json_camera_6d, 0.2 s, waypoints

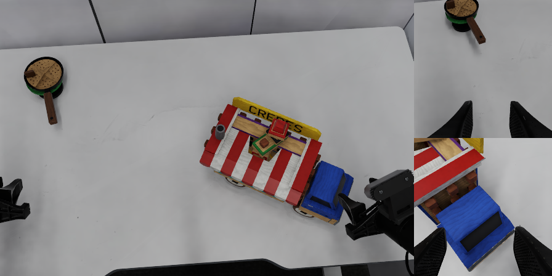R 267 96 762, -32 -34 88, 90 -39 17, 56. L -358 84 780, 11 -40 91, 99 9 -8, 30. Camera 940, 0 -40 -92
{"right": {"position": [0.267, 0.096, 0.762], "rotation": [-0.289, -0.853, -0.435, 0.902, -0.394, 0.174], "gripper": 0.056}, "left": {"position": [-0.358, 0.084, 0.780], "rotation": [0.047, -0.914, -0.403, 0.993, 0.086, -0.080], "gripper": 0.030}}

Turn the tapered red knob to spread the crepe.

{"right": {"position": [0.266, 0.096, 0.762], "rotation": [-0.289, -0.853, -0.434, 0.902, -0.394, 0.174], "gripper": 0.057}, "left": {"position": [-0.339, 0.107, 0.763], "rotation": [0.122, -0.906, -0.404, 0.976, 0.183, -0.115], "gripper": 0.031}}
